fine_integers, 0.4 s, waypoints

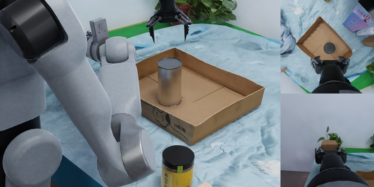R 317 251 269, 2 99 -14, 100 -2 3, 73. L 616 73 225, 12 1 -99, -72 69 -8, 102. Camera -332 -904 809, 56 66 -50, 77 -64 0
31651,25123,26871,-13178,-13259,-11714,7253,61649,7338,22527,-11868,27807,-638,10158

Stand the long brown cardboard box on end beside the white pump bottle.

31434,25469,23316,-13313,-13387,-11289,6565,61656,7350,22525,-11868,27807,-638,10168
